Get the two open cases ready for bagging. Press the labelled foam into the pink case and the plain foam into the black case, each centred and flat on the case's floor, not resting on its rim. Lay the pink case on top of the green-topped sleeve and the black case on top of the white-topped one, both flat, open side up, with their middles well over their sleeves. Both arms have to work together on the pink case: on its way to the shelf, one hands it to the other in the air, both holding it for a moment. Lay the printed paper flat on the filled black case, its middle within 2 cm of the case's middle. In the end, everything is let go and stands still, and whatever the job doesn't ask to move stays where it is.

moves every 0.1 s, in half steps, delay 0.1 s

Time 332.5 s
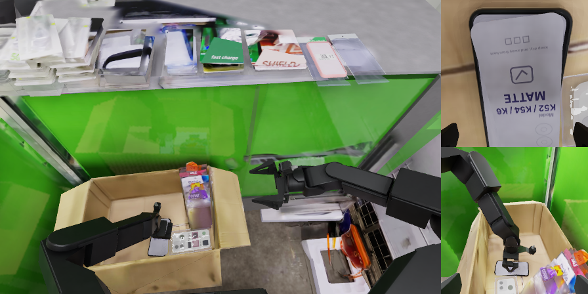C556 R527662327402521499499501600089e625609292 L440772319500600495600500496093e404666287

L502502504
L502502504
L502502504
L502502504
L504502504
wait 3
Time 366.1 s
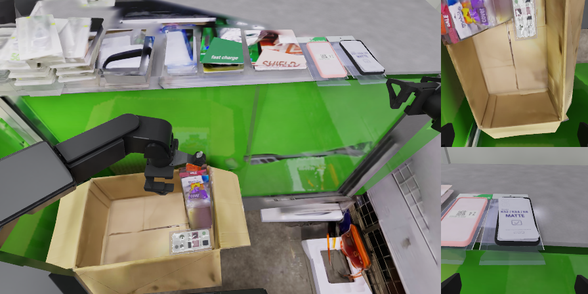C556 R617596370489522597599500511089e644598250 L467649326494600499501499400100e416580278

hold
hold
hold
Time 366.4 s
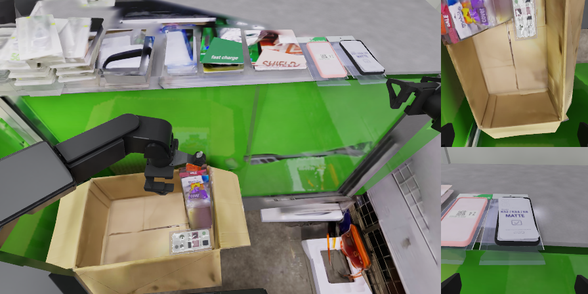C556 R617596370489522597599500511089e644598250 L467649326494600499501499400100e416580278

done
